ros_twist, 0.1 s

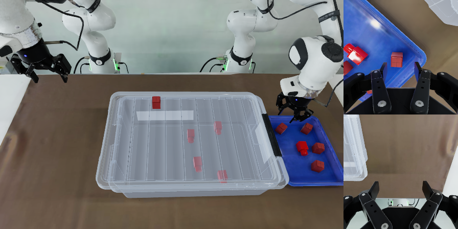R 534 -402 354, -8 -1 -100, 2 -100 1, 88. L 515 469 125, -2 3 -100, -76 -65 0, 51. Camera 1062 -44 886, -59 4 -80, 2 100 3

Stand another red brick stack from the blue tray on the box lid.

right_twist: {linear: {x: 0.000, y: 0.000, z: 0.000}, angular: {x: 0.00, y: 0.00, z: 0.00}}
right_gripper: {position: 0.088}
left_twist: {linear: {x: 0.000, y: 0.017, z: -0.035}, angular: {x: -0.05, y: 0.01, z: -0.09}}
left_gripper: {position: 0.051}
